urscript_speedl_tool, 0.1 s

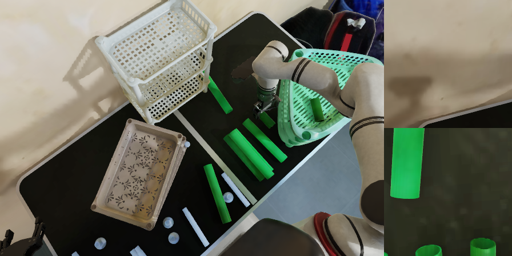R 259 862 359, 18 98 -3, 78 -12 61, 44. L -403 659 -32, -34 58 74, 91 2 41, 63. Camera 908, 0 95 33, 100 0 0

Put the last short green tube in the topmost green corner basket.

speedl(in_tool([-0.001, 0.002, 0.042, 0.00, 0.00, 0.00]), a=5) # right
rq_move(78) # right
speedl(in_tool([0.000, 0.000, 0.000, 0.00, 0.00, 0.00]), a=5) # left
rq_move(0) # left
